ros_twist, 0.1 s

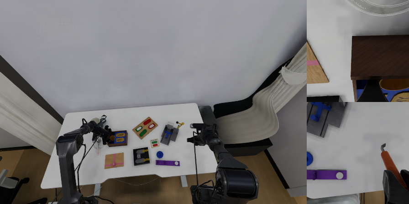R 268 -340 232, 25 -2 -97, -11 -99 0, 12. L 431 233 45, 1 -38 -92, 100 0 1, 53. Camera -44 -66 1058, 61 -4 -79, -9 -100 -2

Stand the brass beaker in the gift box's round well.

right_twist: {linear: {x: 0.000, y: 0.000, z: 0.000}, angular: {x: 0.00, y: 0.00, z: 0.00}}
right_gripper: {position: 0.000}
left_twist: {linear: {x: -0.010, y: 0.025, z: 0.091}, angular: {x: 0.00, y: 0.02, z: 0.07}}
left_gripper: {position: 0.053}
